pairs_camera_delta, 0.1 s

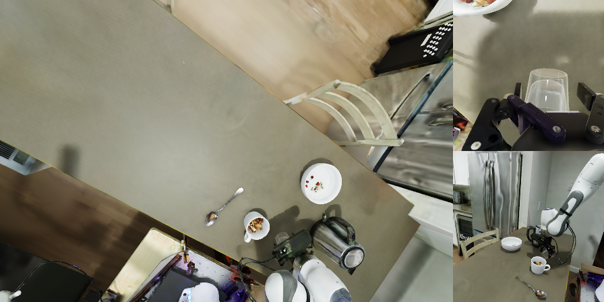R 239 372 863, -15 -5 99, 88 -46 11, 83. Camera 771, 19 14 -97

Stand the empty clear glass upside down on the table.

position x=+0 y=+5 z=-4 rotation rx=-11.6 ry=+5.5 rz=+0.0 grip=+1
